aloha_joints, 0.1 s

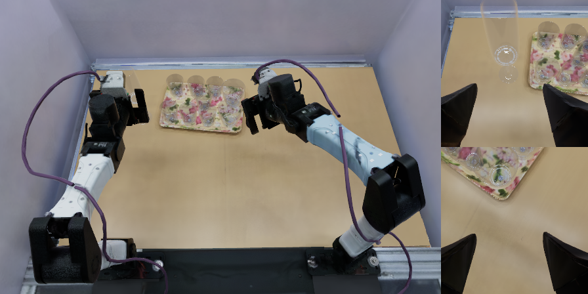R joints 29 93 74 -21 0 0, 393 -85 178, 66 37 -65, 48 -88 0, 82. L joints -1 72 49 6 -1 0, 414 302 223, 95 1 -30, 1 -100 0, 83. Camera -160 36 972, 49 0 -87, -2 -100 -1
[-0.020, 1.262, 0.862, 0.109, -0.017, 0.000, 1.00, 0.510, 1.618, 1.295, -0.366, 0.008, 0.001, 0.99]

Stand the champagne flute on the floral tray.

[-0.002, 1.343, 0.870, 0.218, 0.002, 0.004, 1.00, 0.510, 1.618, 1.295, -0.366, 0.008, 0.001, 1.00]
